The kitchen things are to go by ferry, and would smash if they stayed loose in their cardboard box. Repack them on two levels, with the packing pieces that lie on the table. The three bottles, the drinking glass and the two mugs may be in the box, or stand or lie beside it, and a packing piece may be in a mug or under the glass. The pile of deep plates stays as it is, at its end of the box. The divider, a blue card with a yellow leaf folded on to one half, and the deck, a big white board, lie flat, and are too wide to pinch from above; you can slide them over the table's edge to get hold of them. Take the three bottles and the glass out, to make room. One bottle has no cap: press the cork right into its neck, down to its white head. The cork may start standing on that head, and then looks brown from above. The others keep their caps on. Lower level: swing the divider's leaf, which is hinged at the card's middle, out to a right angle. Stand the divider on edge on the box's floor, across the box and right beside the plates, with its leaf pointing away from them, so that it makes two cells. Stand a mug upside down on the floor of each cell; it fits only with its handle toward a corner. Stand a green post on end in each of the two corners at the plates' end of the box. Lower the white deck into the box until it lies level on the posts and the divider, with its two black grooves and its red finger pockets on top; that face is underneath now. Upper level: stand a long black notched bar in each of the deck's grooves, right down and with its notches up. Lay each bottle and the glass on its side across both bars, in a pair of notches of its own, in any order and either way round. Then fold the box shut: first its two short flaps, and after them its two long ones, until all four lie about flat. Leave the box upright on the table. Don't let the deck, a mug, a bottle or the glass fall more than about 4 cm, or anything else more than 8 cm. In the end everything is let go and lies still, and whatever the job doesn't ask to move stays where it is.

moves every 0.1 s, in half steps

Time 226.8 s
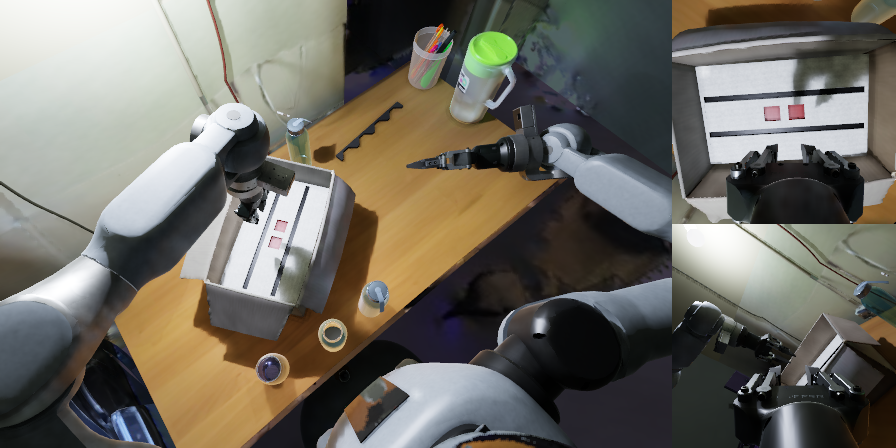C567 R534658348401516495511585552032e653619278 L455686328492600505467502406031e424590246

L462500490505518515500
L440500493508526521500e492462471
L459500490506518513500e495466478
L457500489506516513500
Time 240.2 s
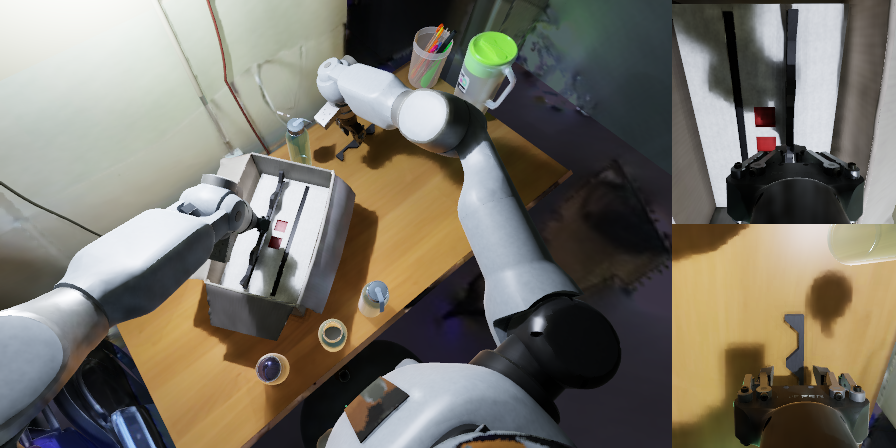C567 R512735419517597517428500570052e545619342 L452706332507595530403500525010e425579240

R500510507502496497500
R501508506
R501504503
hold
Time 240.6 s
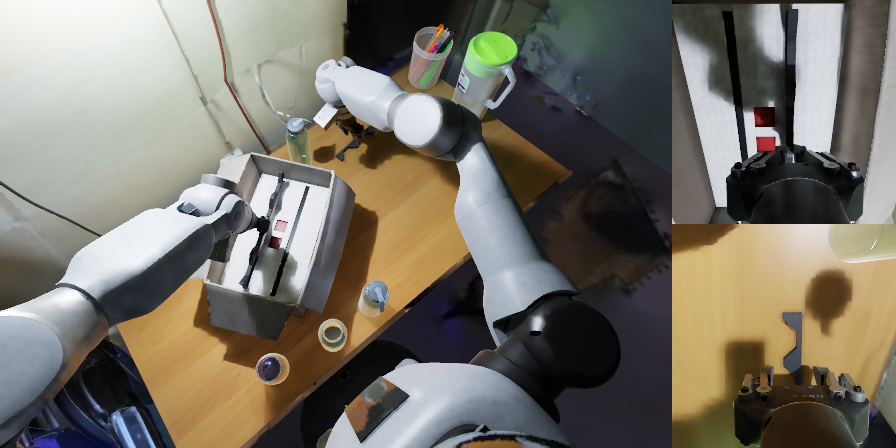C567 R512736420518597518427500569052e544621341 L452706332507595530403500525010e425579240

hold
R504502498
R504502498
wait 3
L498502499499498502491
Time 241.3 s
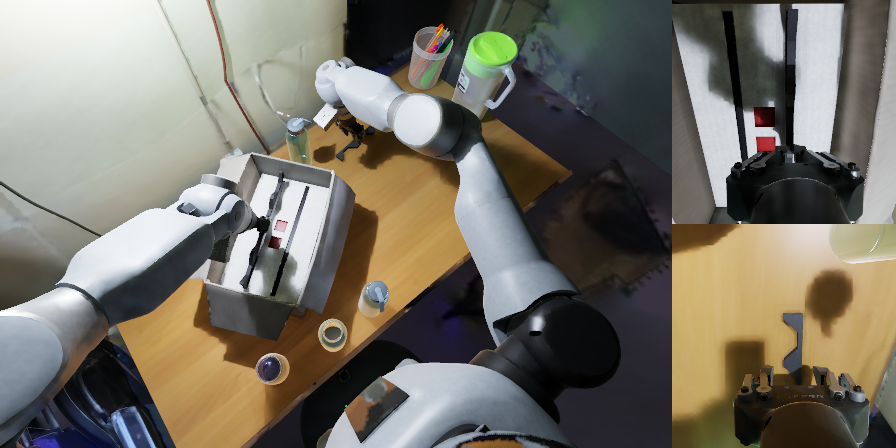C567 R512736420518597518427501568052e544621341 L452706332507595530403499525010e425579240

L497506501
L502510501
L501514498
L501514498
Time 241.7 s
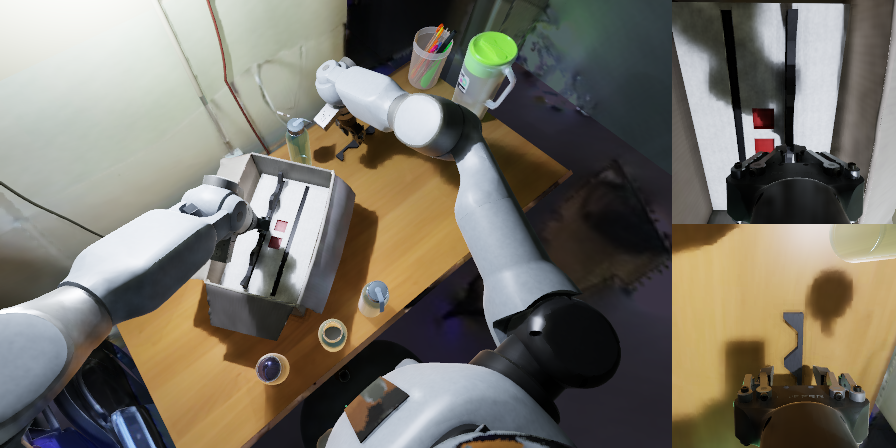C567 R512736420518597518427501569052e544621341 L452708332507595529403499524010e425580241

L500516500
L499510494
L496504488
L498502489e489504491
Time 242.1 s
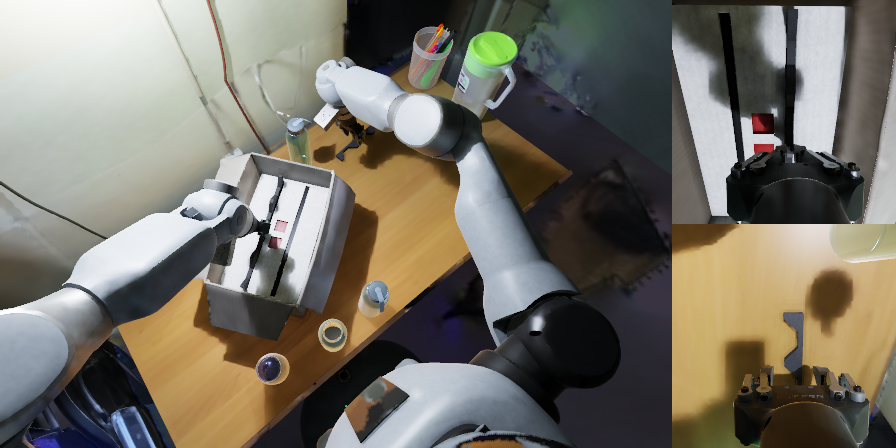C567 R512736420518597518427501569052e544621341 L451710331507595529403499524010e424581241

L499504494497500501491e496508500
L501508498494500501491
L502510501494500501491
L502510501494500501491
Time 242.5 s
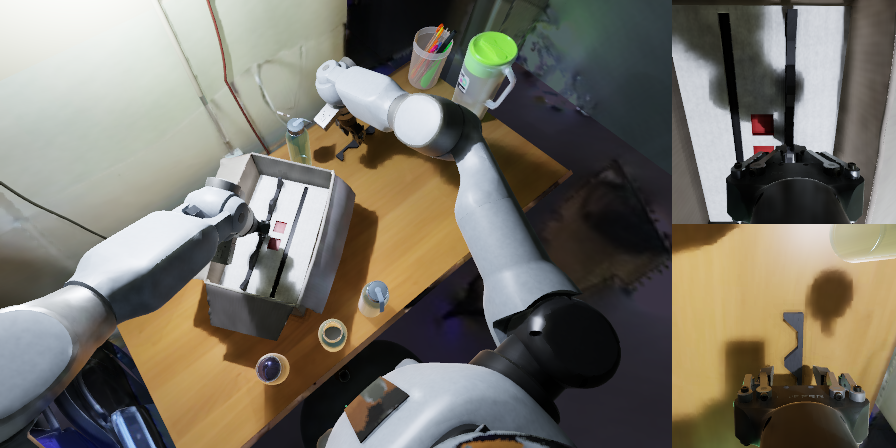C567 R512736420518597518427501568052e544621341 L451711331505596526403499524010e424582242

L502510501
L502510501
L501508498
L503506499
L500500500
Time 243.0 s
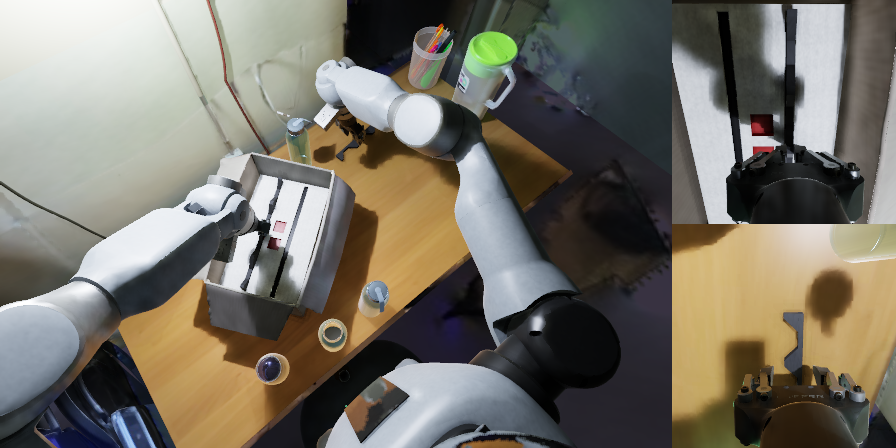C567 R512736420518597518427501568052e544621341 L451712331505597526403499524010e425583243

hold
hold
hold
L500500500500500500515
L500500500500500500515
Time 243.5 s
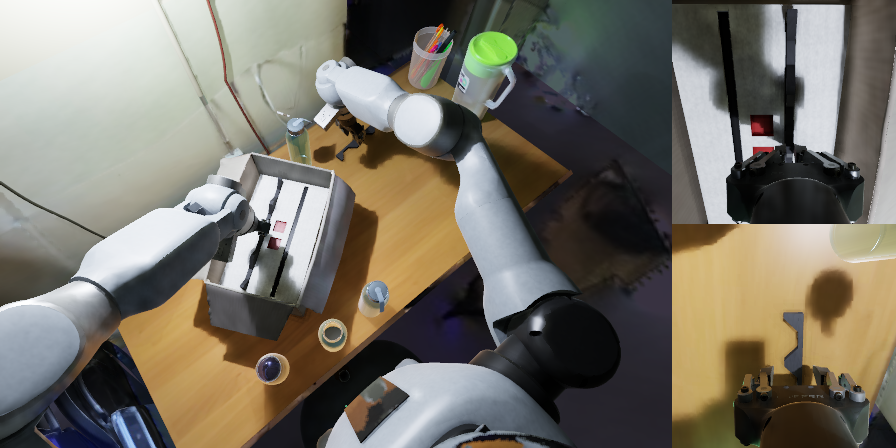C567 R512736420518597518427501568052e544621341 L451712331505597525403499524015e425583243

L500502500500500500512
hold
hold
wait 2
L501464498
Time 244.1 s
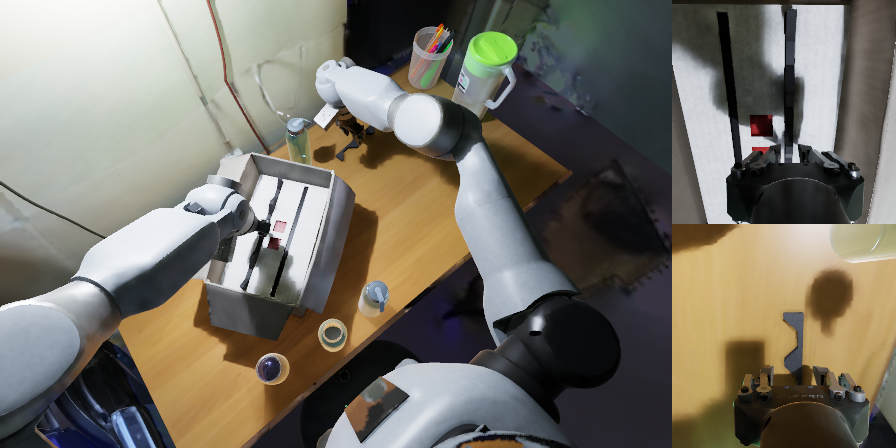C567 R512736420518597518427501568052e544621341 L451711331505597525403499524023e425582242

L503430499
L502408504
L504412500
L503414499
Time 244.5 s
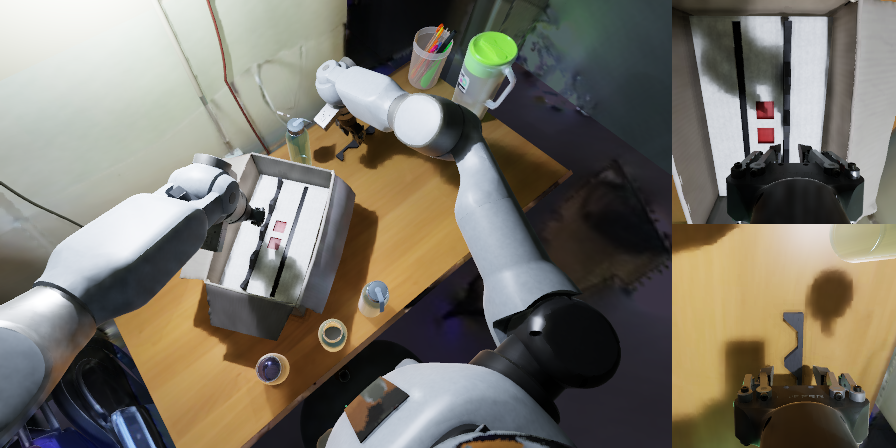C567 R512736420518597518427501568052e544621341 L450694331505597525403499524023e426573237

L504414500
L504448500
L503482502e512482496
L502502497e509490501
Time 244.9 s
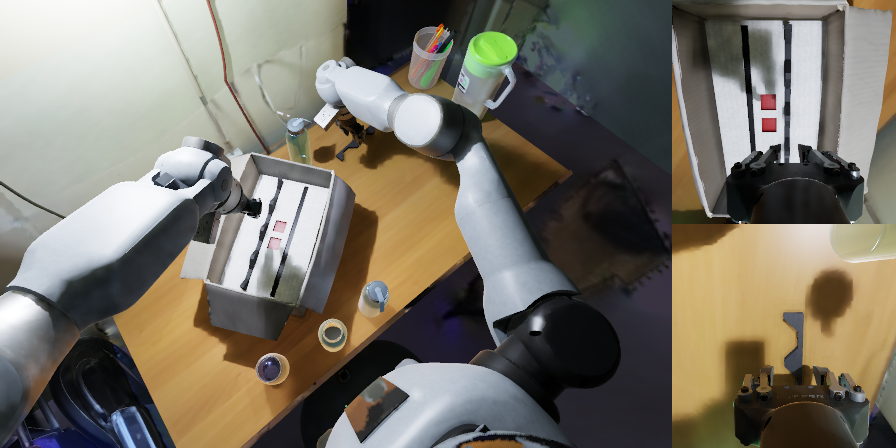C567 R512736420518597518427501568052e544621341 L451686331505597525403499524023e428568234

hold
hold
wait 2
R501512503
R504522505
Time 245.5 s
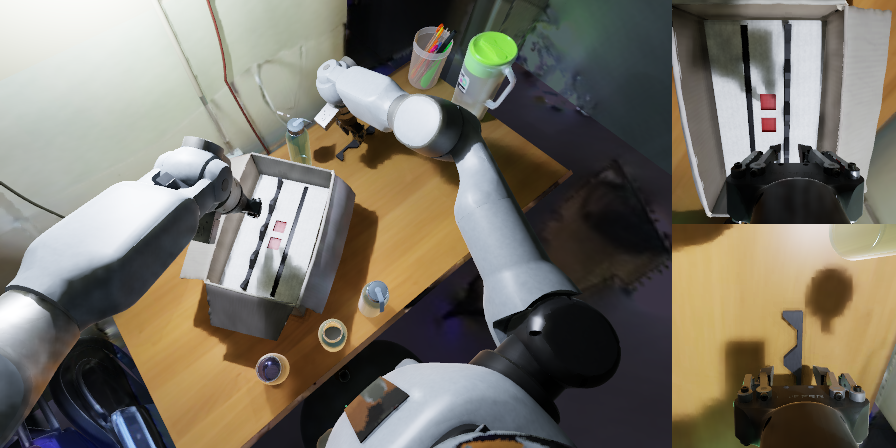C567 R513737421518597518427501568052e544622341 L451685331505597525403499524023e429567234

R503528502
R500524500
R499516502
R499514502
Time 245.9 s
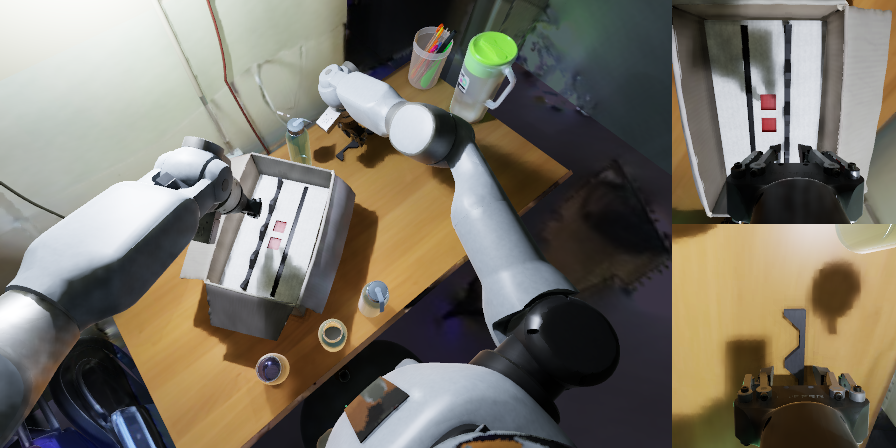C567 R514740422518597518427501568052e543626340 L451685331505597525403499524023e429567234

R497514501
R496514500
R497514501
R498512499502500501500e490504496
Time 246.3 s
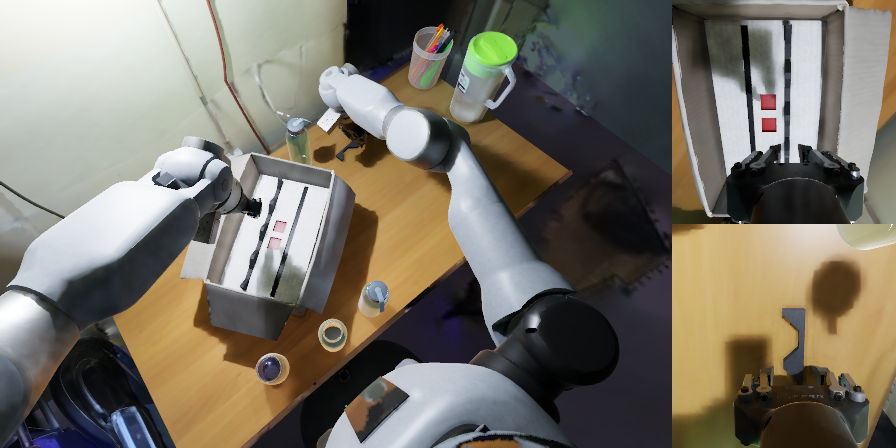C567 R514743422518597518427500569052e542628340 L451685331505597525403499524023e429567234

R498510496e494498498
R501502498
R496498502
R496498502
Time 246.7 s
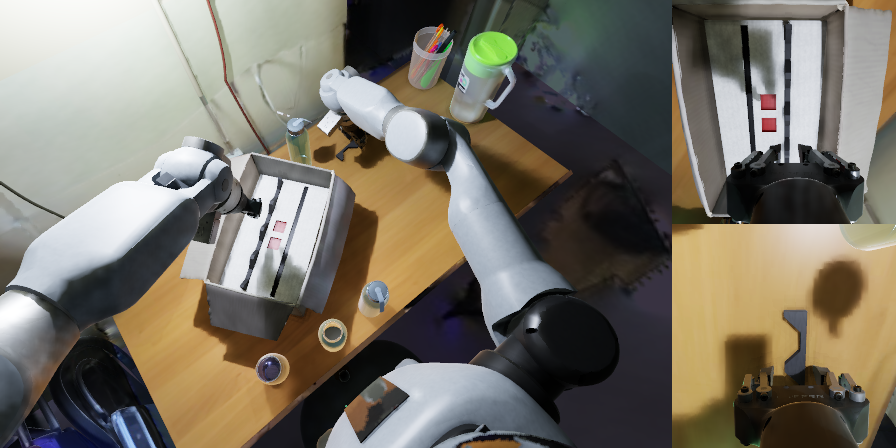C567 R514743422518597519427500569052e541627340 L451685331505597525403499524023e429567234

hold
R497500498
R497500498
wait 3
R498500499500500500460
R498500499500500500460
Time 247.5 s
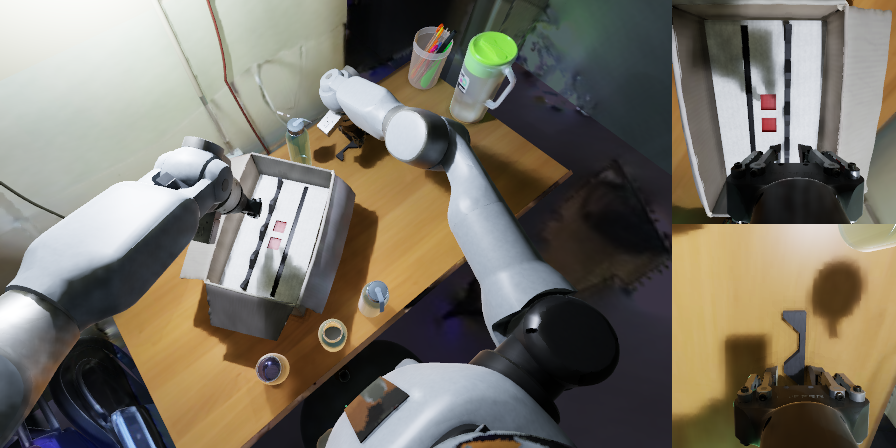C567 R513743422518597519427500568041e541627340 L451685331505597525403499524023e429567234

R500500500500500500460
R499500502500500500474
R499500502500500500474
R500502500500500500474
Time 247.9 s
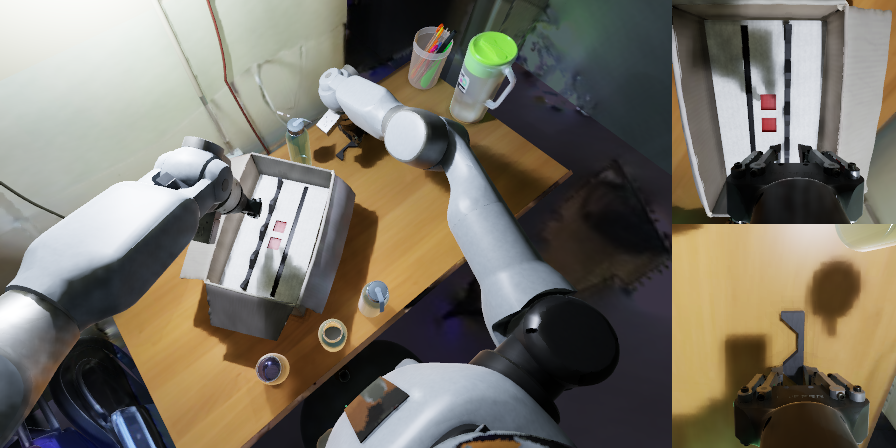C567 R513743422518597519427500568027e541627340 L451685331505597525403499524023e429567234

R502504497
R502504497
hold
hold
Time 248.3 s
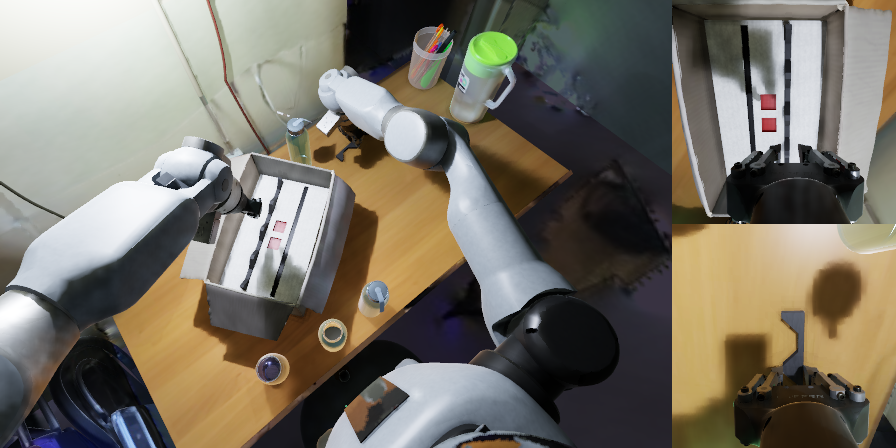C567 R513743422518597519427500568027e541627340 L451685331505597525403499524023e429567234

hold
R503472499 L503496499503500502511
R501442498499502502490 L507494500506500502511
R496420502498504503490 L508494498506500502507
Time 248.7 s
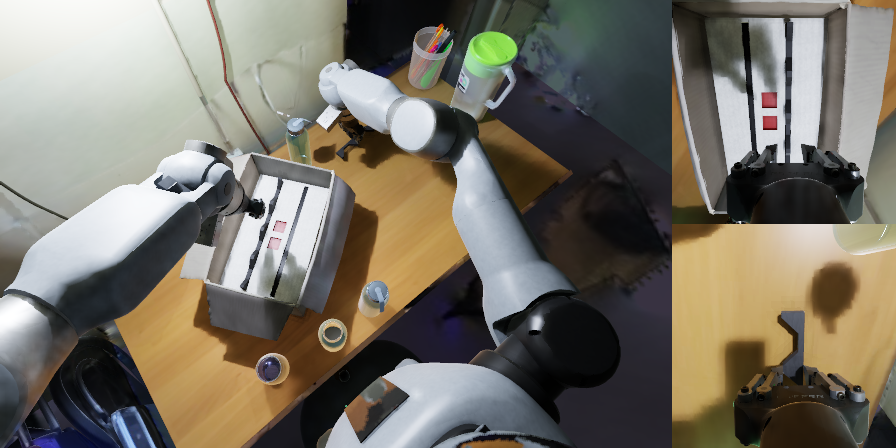C567 R513736421517597518428500569027e544621341 L452685331505596528403498524032e429566233

R496446502 L506496499e514482497
R494454491495508511490 L507492500506500502500e518478495
R492444479489516521490 L507492500510500504500
R495444490491514518490 L508496495507500504500
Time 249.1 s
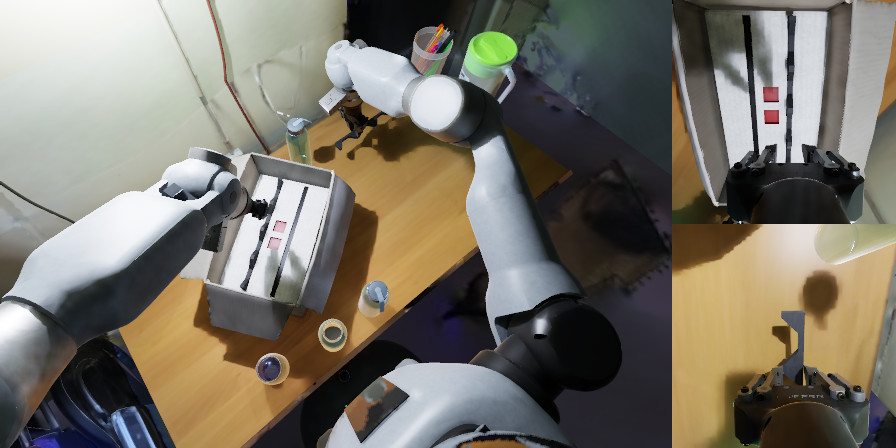C567 R513725420510599512433497574027e550612343 L454683332503594533403495523033e431563232

R492442490491514518490 L508496495506500502500
R486440477487518525490 L510490499510500504500
R493452493491514518490 L508492498506500502500
R494452491491514518490 L514494497506500502500
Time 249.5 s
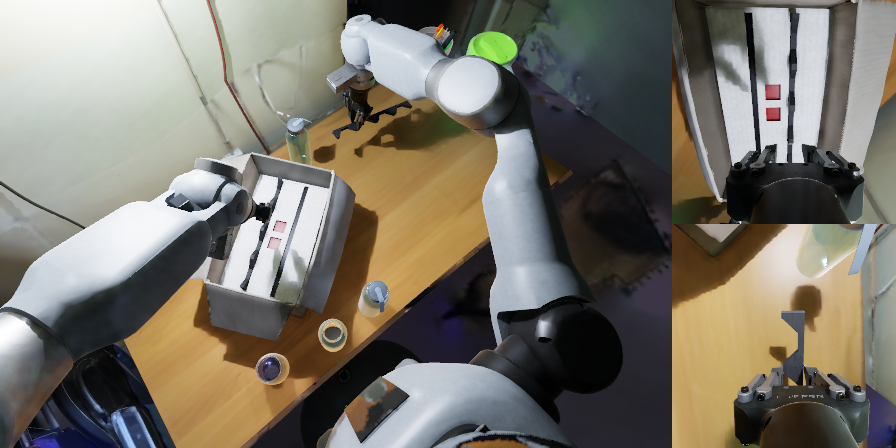C567 R511715416497600504442495582027e559606343 L455682331502592538403492522033e431561230

R485442479487518525490 L512490500510500504500
R495452492492512516490 L511494498506502502500
R494452491492512516490 L510494499506500502500e483508489
R485442479488518523490 L509490501510498504500e480510487
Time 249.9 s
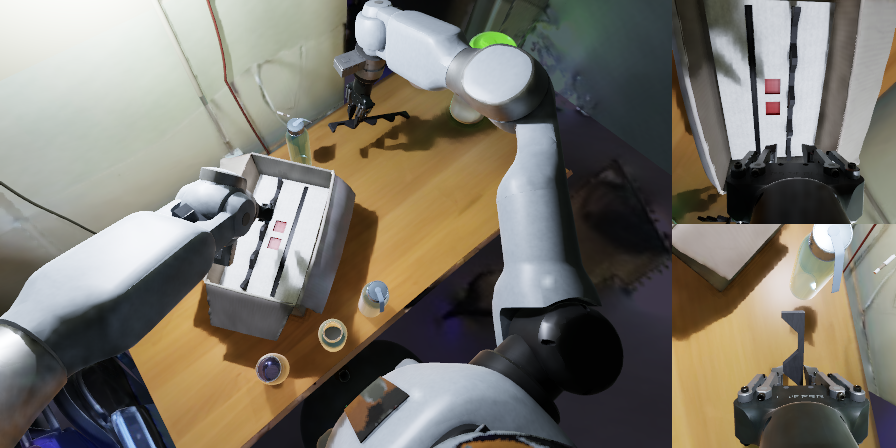C567 R509706413484599497453494588027e567602343 L456680332499590544403489521033e429561228

R494452494494514517490 L514496497506502502500
R495452490491512518490 L514496497506502502500
R486442477485516524490 L512492500511500502500
R495452492492514516490 L510494499506500502500
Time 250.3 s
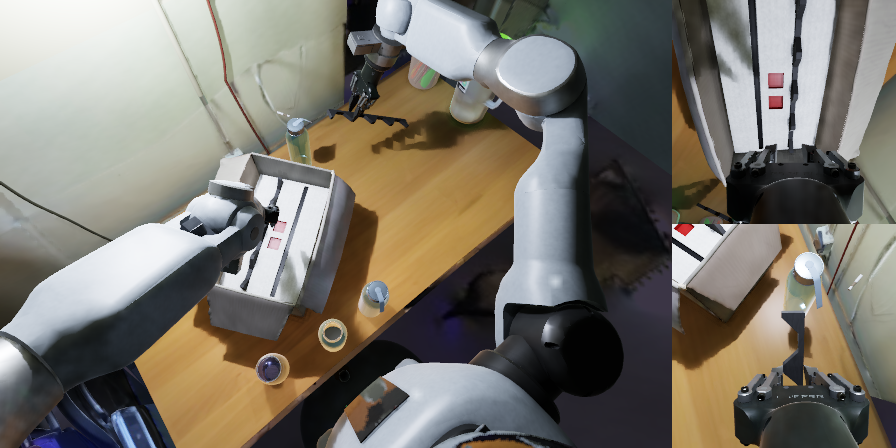C567 R508695410470595493464495593027e576599342 L459679331499587549403487521033e428562226

R495452490492512516490 L509494496506500502500e481514493
R486440477488516523490 L511488502510500504500e476518489
R495450490491514518490 L514496497
R497452486491512518490 L513496499506500502500
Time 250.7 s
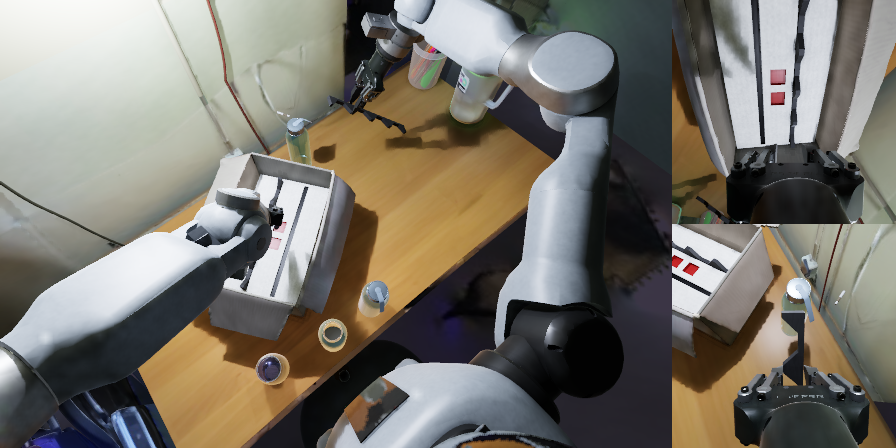C567 R506686407457590490474498597027e585597341 L461677331497585553403484520033e425563225

R492440471486514522490 L509492501509500501500
R497446482491512518490e543486485 L511494498507502500500e483514494
R498448477490510515490 L507492500508500503500e481518493
R502442468486512517490 L513494499508500503500
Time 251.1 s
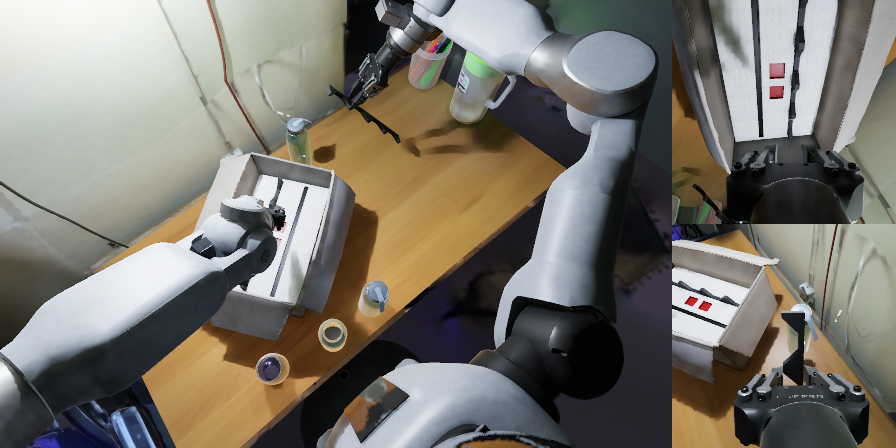C567 R505675402445582487483504599027e594596338 L462676332496581558403482519033e423565224

R504442472488512519490 L515494498506500502500
R504442467489510517490 L510492499507500500500
R504438460486510517490 L509492501507500500500e486514496
R507434459486510517490 L510492499506500502500e486516496
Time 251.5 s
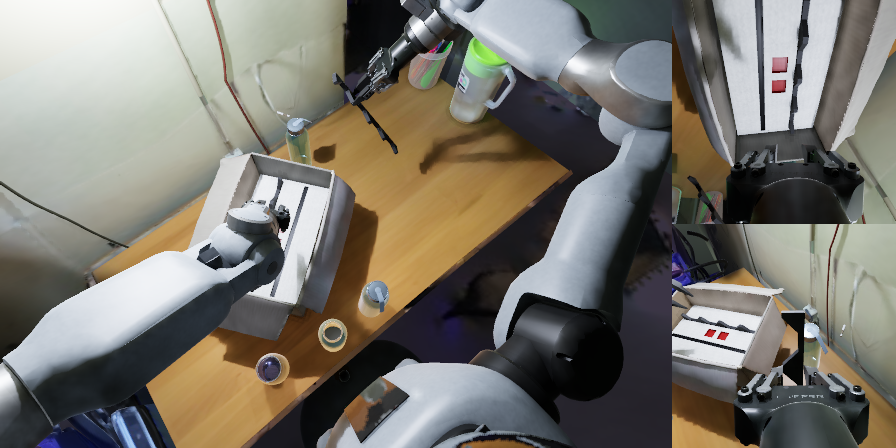C567 R507663395434574485491512599027e606596333 L464674332495578562404480517033e422566223

R503460476492506512490 L510496499
R499458471489504514490 L510494499507502500500
R503448459481508519490 L509490501510500499500
R506452468485508516490 L511496498507500500500
